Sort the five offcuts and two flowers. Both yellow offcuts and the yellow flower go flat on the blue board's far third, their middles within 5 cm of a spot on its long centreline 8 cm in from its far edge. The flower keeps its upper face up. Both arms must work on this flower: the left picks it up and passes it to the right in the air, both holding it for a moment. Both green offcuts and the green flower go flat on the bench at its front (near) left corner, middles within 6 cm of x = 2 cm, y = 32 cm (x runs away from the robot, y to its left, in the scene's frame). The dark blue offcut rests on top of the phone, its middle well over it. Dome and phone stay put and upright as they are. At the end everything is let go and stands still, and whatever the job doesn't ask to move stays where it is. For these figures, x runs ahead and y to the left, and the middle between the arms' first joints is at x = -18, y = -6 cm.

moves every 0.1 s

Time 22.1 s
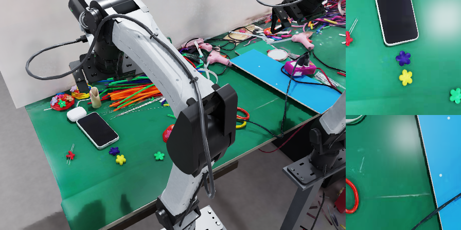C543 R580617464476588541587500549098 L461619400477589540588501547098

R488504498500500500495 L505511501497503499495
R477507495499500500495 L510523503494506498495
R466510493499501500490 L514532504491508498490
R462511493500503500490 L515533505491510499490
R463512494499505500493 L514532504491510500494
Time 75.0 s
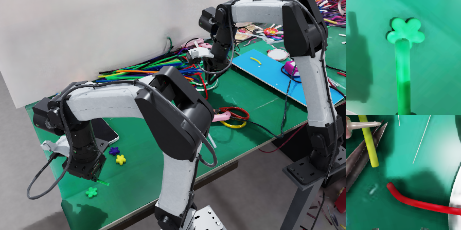C543 R528672471473595486473506596023 L449671369502600500539499592003

R470489486504484506500 L492515475499506499500
R466491483504483506500 L492523476499506499500
R464492482504482506500 L495526476498504497500
R465496484503484505500 L502527483498504497500
R469500490503487505500 L505526490498504498500
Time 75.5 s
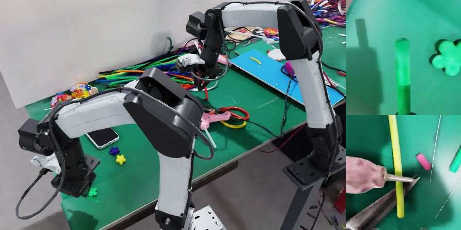C543 R519672462474595482455504589023 L444678363501600500542499591003

R473501492502489504500 L508525492498503497500
R475500493502490504500 L509522492498502497500
R478497498503493505500 L508517492498501498500
R480497499503495505500 L508514493
R481497501503496505500 L507514493
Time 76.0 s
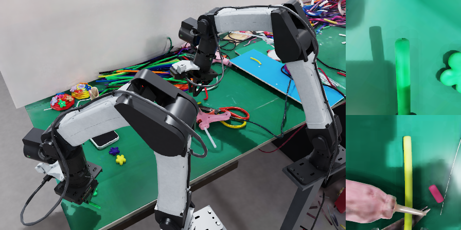C543 R515674459475595479448505585023 L444684363501600500543500590003

R482499500503497504500 L508514493
R482502499502498503500 L508514493499501497500
R483504499502498503500 L508514493
R484505498502498502500 L508514493
R487504499 L508511493
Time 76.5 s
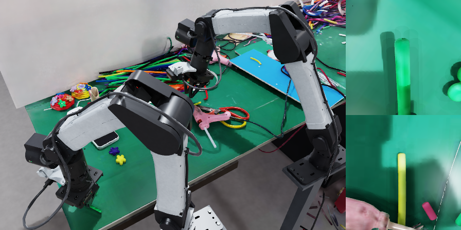C543 R511675458473594481446502584023 L444688363501600500544500590003

R490503499 L508508494
R491503501 L507506494
R492503501 L508505494
R492502502 L508505494
R492502502 L508505494
R492502502 L508505494
R492502501 L507505494
R492502501 L505503496
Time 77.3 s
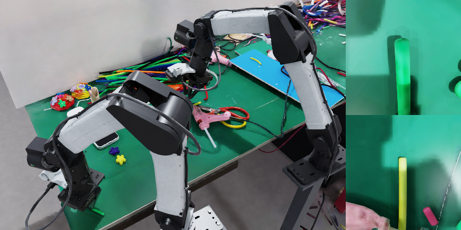C543 R511676457473594480446502584023 L446689362503600499544499590003

R492501502 L502501498
R493499502 L502501498
R493499502 L502501498
R493498502 L502501498
R493498502 L501501498
R493498502 L501500498
R494498503 L501500499
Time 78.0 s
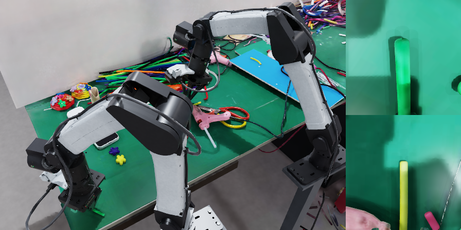C543 R510677457474594480446503584023 L446690361503600499544499590003

R495497503
R495496504
R496496504
R496496504
R496496504
R496496503
R496496503
R496496503
R496496503
R496496504
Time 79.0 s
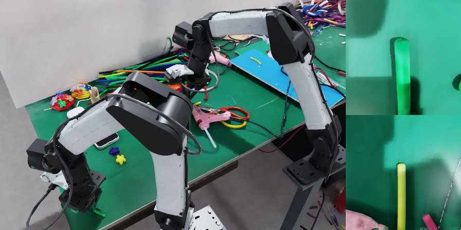C543 R510677457473594480446502584023 L447690361504600499544499590003

R497496503
R499498502
R499499501
R499499501
R495511497
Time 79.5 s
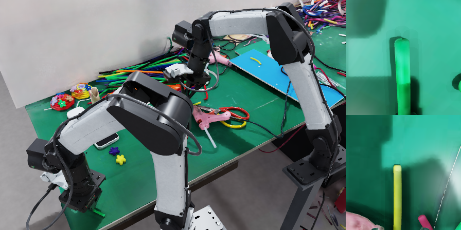C543 R509676457473594481446501584023 L446690361504600499544499590003

R491521493
R495524490
R501529487497501496500
R503528490497502496500
R503526491497502496500
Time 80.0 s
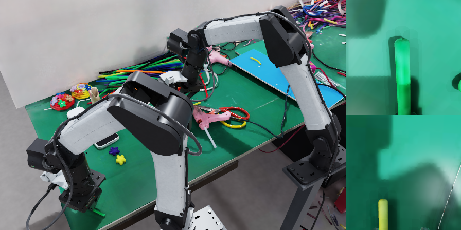C543 R503683456469594483446497584023 L446690361503600499544499590003

R505522492497501496500
R507519493498501496500
R509518493498501496500
R510517493497501495500
R510517493497500495500
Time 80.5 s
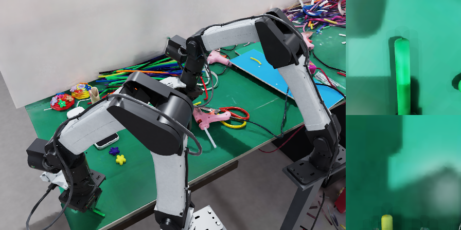C543 R503687455470594482446499584023 L446690361503600499544499590003

R510517494498500495500
R510517493498500495500
R509515493498500495500
R509513494498500496500
R509511495498500496500
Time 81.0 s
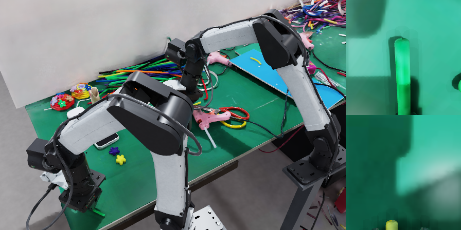C543 R504689454472594481446501584023 L446690361503600499544499590003

R509511495498500496500
R509511495498500496500
R509511495498500496500
R509511495498500496500
R509511495498500496500
R509511495498500496500
R509511495498500496495 L500500500500500500521
R509511495498500496495 L500500500500500500521
R509511495498500496490 L500500500500500500511
R509511495498500496491
R509511495498500496493
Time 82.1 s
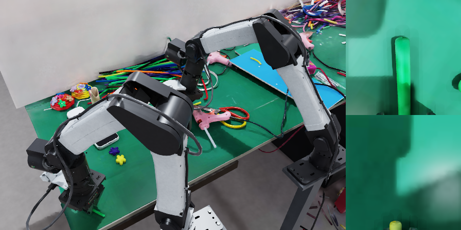C543 R504689454471594481446501584009 L446690361503600499544499590023

R509511495499500496495
R508511496499500496495
R508511497499500496500
R508511497499500496500
R508511497499500496500
R508511497499500496505
R508511497499500496500
R508511497499500496500
R508511497499500496500
R508511497499500496500
R508511497499500496500
R508511497499500496500
R508511497499500496500
R505506498500500497500
R503502499500500499500
R499502497
R494502494
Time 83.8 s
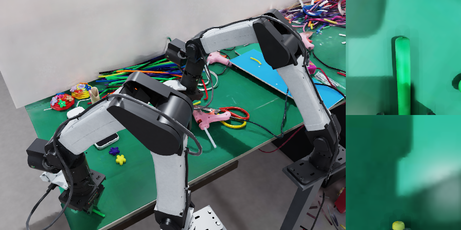C543 R504689454472594480447501584004 L446690361503600499544499590023

R490502492
R486502489
R483501488
R482501489
R482501491
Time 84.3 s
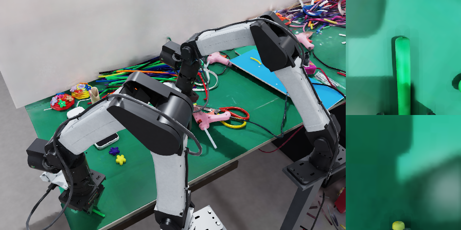C543 R499689450472594481446501584004 L446690361503600499544499590023

R482501491
R483501490 L493492502501500504500
R483501490 L486484504502500507500
R484501490 L489471507502499507500
R484500490 L494460509501499505500
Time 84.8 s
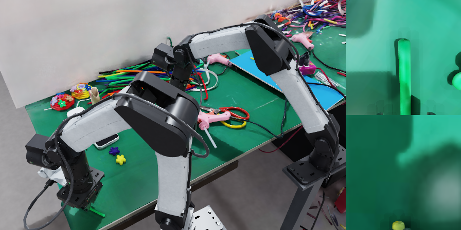C543 R494689447472594481446501584004 L445685361500600500544500590023

R488501493 L495464508501499504500
R489489497502500502500 L505466521502496504500
R489477501503500504500 L520466532502493503500
R492465504503502504500 L524471541502492503500
R493452507502505505500 L518478542503490505500
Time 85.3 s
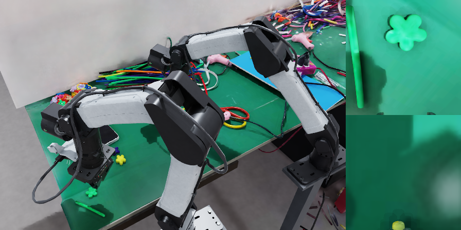C543 R492688445474595480447503585004 L453673371497600502544500590023

R494443512503507506500 L517487540502489503500
R492447513504506507500 L511491527501490501500
R497445518505509508500 L511491528501490502500
R505442523505513508500 L513492532501490502500
R510437526505516508500 L517493539501491502500
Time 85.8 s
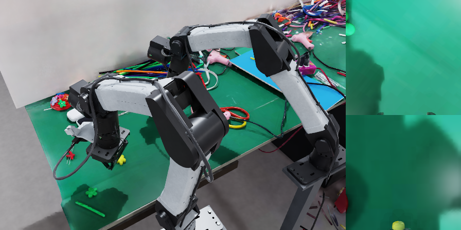C543 R494680446475595481454505589004 L460672384494600503538499592023

R508444525505514508500 L511494528501491501500
R515455529505514507500 L511496528500491500500
R523465532504514506500 L513497532500491501500
R532469537504515505500 L518496540500491501500
R523470531505512506500 L511497529500492501500
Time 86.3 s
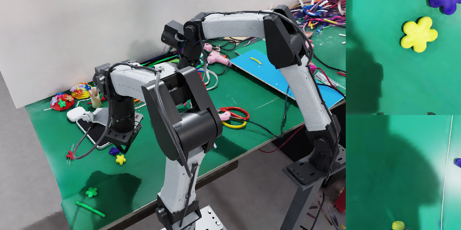C543 R503674456471595487471504595004 L468671396494600504534499594023

R522472529505512506500 L511497530500491501500
R525474530505513506500 L513497533500491502500
R531476533504514505500 L518497541501492502500
R525474530505512505500 L512498530500492501500
R524475529505512505500 L511498530500492501500
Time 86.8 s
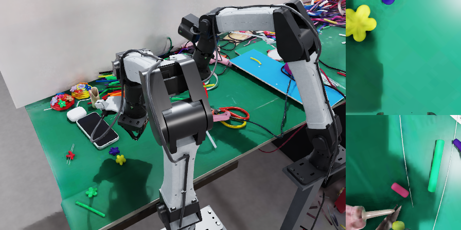C543 R513674465470595492486504599004 L474670408493600504528498596023

R526475530505512505500 L514498535501492502500
R531476533505514505500 L520498541501492502500
R525475529505512505500 L514499530500493502500
R525475529506512505500 L513499529500492502500
R527476530506512505500 L515499533499492502500
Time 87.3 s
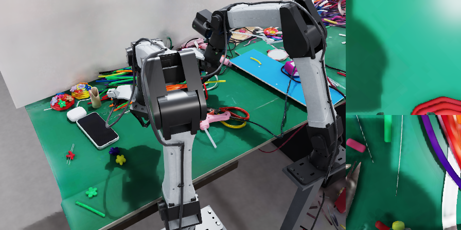C543 R523674474469595496500504600004 L480669421491599506523496597023

R532477534505514505500 L520499540500493502500
R526476528506512504500 L514501529499494502500
R525476528506512504500 L514501528499493502500
R527476529506512504500 L516500532499493502500
R532477534506514504500 L521501540500493502500
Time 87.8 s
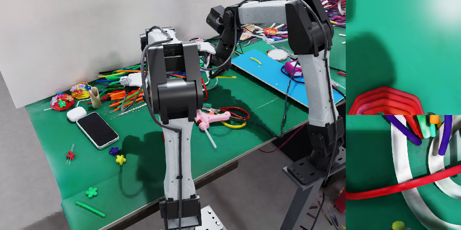C543 R534675483469595501516504599004 L487669434489599507518495598023

R527476529506512504500 L516502528500494502500
R526477528506512504500 L516502528500493502500
R528478530506512503500 L517501532499493502500
R533479534506514503500 L522502540500494502500
R526479530506511503500 L517505528500495502500
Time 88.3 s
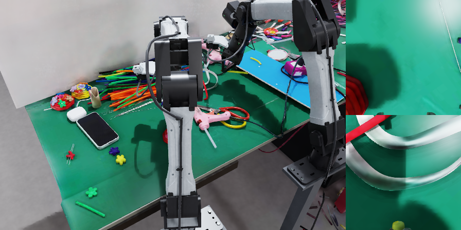C543 R544675491470595505529505595004 L494668446488599507513494599023

R525479531507512503500 L516506528500494502500
R526480535507512502500 L518504532499494502500
R532481540507514502500 L522505540500494503500
R526482535506512502500 L518508528499495502500
R527486533505512501500 L515512524500495502500
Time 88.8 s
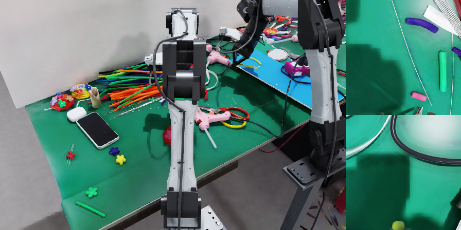C543 R556674502471595512545503589004 L501668459487599508508493599023

R528487534504513501500 L513513524500495502500
R534486538504515501500 L515516528499495502500
R529486531504512501500 L513517519498497502500
R529486530505512501500 L510520514499498502500
R530486532504512500500 L506518510499498502500
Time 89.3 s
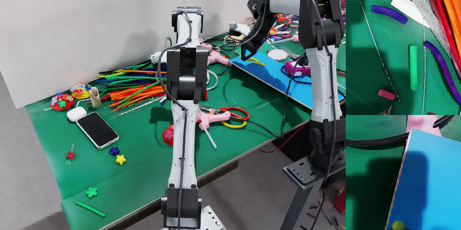C543 R566675511473595516557503582004 L504671467487599508505492600023

R536486537504514500500 L505519511499498502500
R530486530504511500500 L505518508498499502500
R531489529504512500500 L505516503497499502500
R529489531504512500500 L505511501497500502500
R531491533505513500500 L505509501
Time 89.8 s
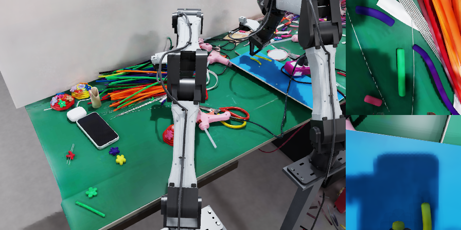C543 R576676521475595519568503573004 L504673469486599509504492600023

R526490525504510500500 L505509501
R518495519504507500500 L505511500
R510497517505505500500 L505511500
R508500517505505500500 L505511499
R508500516504505500500 L505511499498500502500
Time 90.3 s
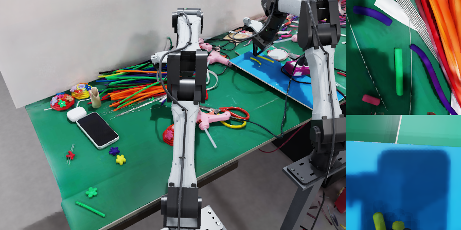C543 R580680525477595521573503568004 L504673470486599509504492600023

R507500513504504500500 L505511499498500502500
R506498513505503500500 L505511497497500502500
R506496512505502500500 L505509499
R505498508503502500500 L505508499
R505502507 L505508499
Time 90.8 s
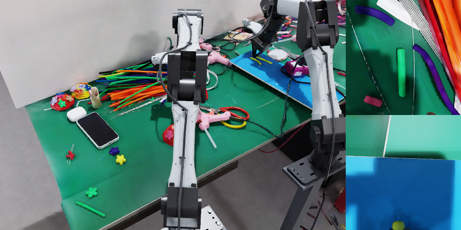C543 R580683528477595523574502567004 L504674469486599508504492600023

R505503507 L504508499
R505500506 L504508499
R506500505 L504508499
R506500504 L504508499
R506500504 L505509499
R506500504 L505508499
R506500504 L504508499
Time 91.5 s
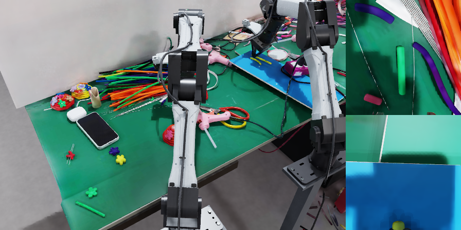C543 R580683528477594524575501567004 L505674469486599508504492600023

R506500504 L502508499
R505500503 L502508499
R505500502 L502508499
R505500502 L502509499
R505500502 L502508499
R505500502 L502508499
R505500502 L502508499
R505500502 L502508499
R505500502 L502508499
R504500501 L502508499
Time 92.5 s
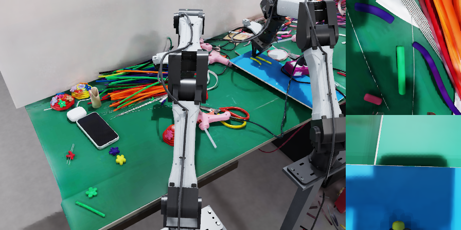C543 R580683529477594525575501566004 L505674469485599508504492600023

R503500501 L502508499
L502508499
L502507499
L501503500
hold
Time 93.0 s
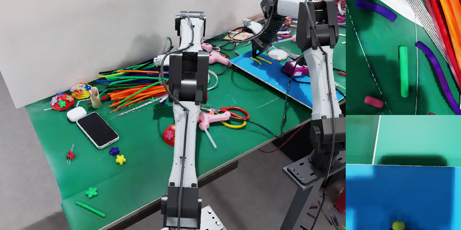C543 R580683529477594525575501566004 L506676469485599507504494600023

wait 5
L501514501
L501525503
L501524500
L500519499
L500518500
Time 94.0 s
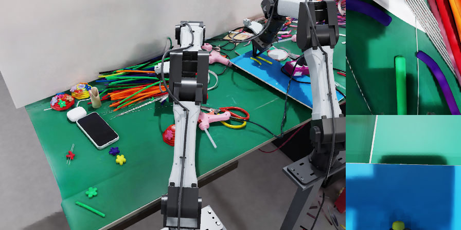C543 R581683529477594525575501566004 L506685470484599506504494600023

L499517499
L499509499
L499507498499501500500
L499507498
L499509497498501500500
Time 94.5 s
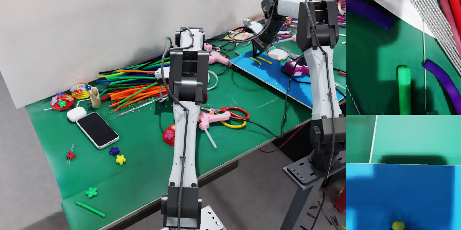C543 R581683529477594525575501566004 L506689470484599506504495600023

L498511496
L498512496
L498514495497501500500
L498513495497501499500
L498513495497501499500
L498513495497501499500
L499513495497501499500
L499513495497501499500
L499513495497501499500
L499513495497501500500
L499513495497501499500
L498513495497501499500
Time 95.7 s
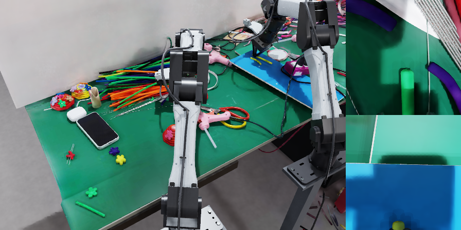C543 R581683529477594525575501566004 L506690470484599505504495600023

R500499500500500500520 L498513495497501500495
R500499500500500500520 L499513495497501499495
R499500500500499500511 L498513495496501499490
R495500499 L498513494496501499491
R495500499 L499513495496501499493
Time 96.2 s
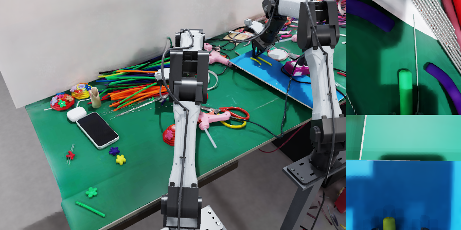C543 R582683530478594526576500565023 L506690470484599506504495600010

R495500499 L499513494496501499495
R495500499 L499513494496501499495
R495500499 L499513494496501499500
R495500499 L499513494496501499500
R495500499 L499513494496501499500
R495500499 L499513494496501499505
R496500499 L500513494496501499500
R497500499 L500513494496501499500
R497500499 L500513494496501499500
R497500499 L500513494496501499500
R498500499 L500513494496501499500
R498500499 L500513494496501499500
R498500499 L500512494496501499500
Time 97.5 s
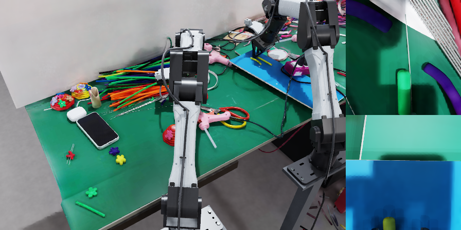C543 R582683530478594526576500565023 L506690470484599506504495600004

R498500499 L501512494496501499500
R498500499 L501512494496501499500
R498500499 L501512494496501499500
R498500499 L501512494496501499500
L501512494496500499500
L501512494496500499500
L501512495497500499500
L501512495497500499500
L501512494496500499500
L501504497499500499500
L501496501501501499500
L501488503503500499500
L501479506504500499500
L501470506504500499500
L501460508505500499500
L502464511507500499500
L501473511508500499500
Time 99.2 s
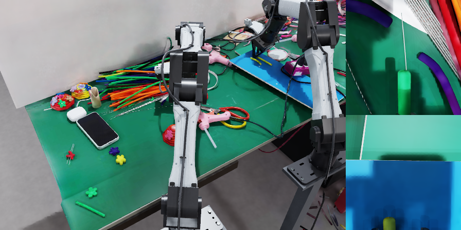C543 R582683530478594525576500565023 L506685470484599506505495600004

L501481508506500499500
L501482506505500499500
L501482506505500499500
L500482506505500499500
L500482506505500499500
L501483507505500499500
L501482507505500499500
L501482507505500499500
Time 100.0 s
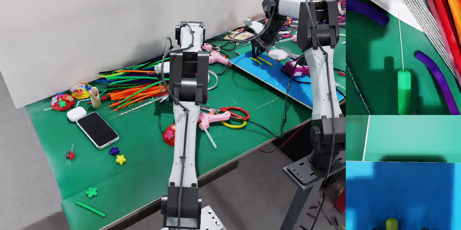C543 R582683530478594525576500566023 L506684470484599506505494600004

L501484507505500499500
L501485506505501499500
L501485506505500500500
L500485504504500500500
L500485504504500500500
L499485504504500500500
L499485504504500500500
L500485504504500500500
L500485504504500500500
L500485504504500500500
L499485504504500500500
L499485504504500500500
L500486504504500500500
L500486504504500500500
L500486504504500500500
R500491503502500500500 L497473499504503500500
R500481505503500500500 L495460494504505500500
R500466505503500500500 L489448479503509500500
R499451507505501500500 L483441467504512499500
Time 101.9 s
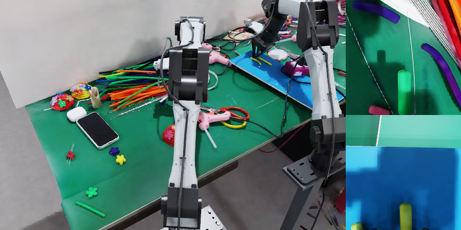C543 R581681527478595521575503566023 L505677466485599506510495599004

R496451509511498502500 L478453461504512499500
R494459505514495502500 L477469462504512499500
R492462497514493503500 L479485460502511500500
R494459498513494503500 L487493473500509500500
R491457496515492504500 L487492473501508500500
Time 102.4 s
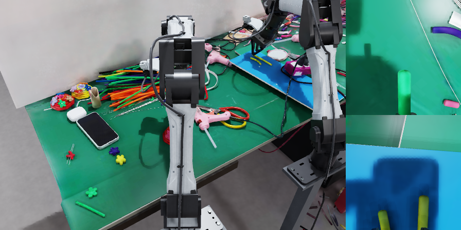C543 R579676525477594525571499570023 L497670451486599509522494597004

R488461493517490505500 L486492471503509499500
R485464486517488505500 L482491462502509499500
R488465491514491504500 L486488474503507500500
R488464491514490504500 L487489475503507500500
R488465491516489505500 L486493471503508500500
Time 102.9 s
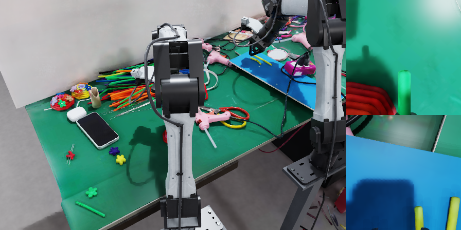C543 R575674520471590532563493577023 L492670440488599510530494595004

R485465485516488505500 L482494462502509500500
R488465491514490505500 L486492475503507500500
R487465491514490505500 L488493475503508500500
R487467490516489505500 L487496471502509499500
R485468485516488505500 L483496462501509499500
